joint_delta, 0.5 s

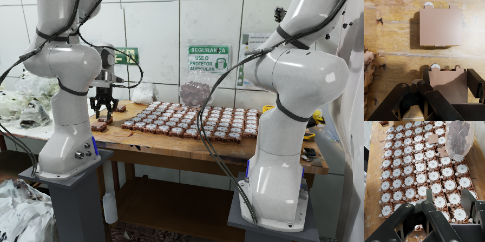R joints -44 22 41 -95 29 99 87, 603 -253 331, -13 70 -70, 97 -8 -25, 45. L joints 1 7 16 -153 4 145 7, 326 444 38, -26 0 -97, -9 100 2, 56. Camera -654 -278 450, 89 29 -35, 31 -95 0

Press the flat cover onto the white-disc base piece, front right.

R500500500500500500500499 L509517492512480505525460
